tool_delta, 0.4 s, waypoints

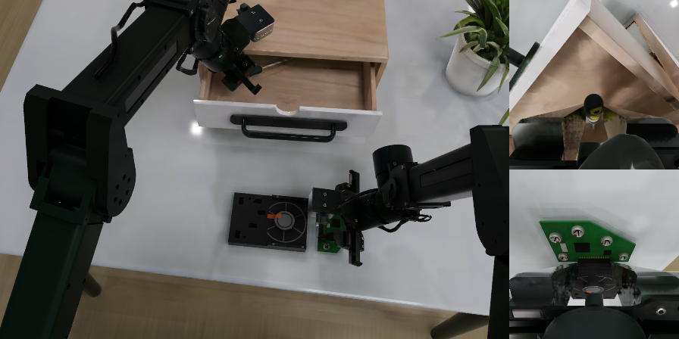R 141 793 275, -57 82 5, -10 -1 -99, 42. L -18 636 506, 36 89 29, -61 -1 79, 19. Camera 817, 1 90 44, 100 -1 0

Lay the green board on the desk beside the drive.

R500500500500500500478 L514494508503506501495
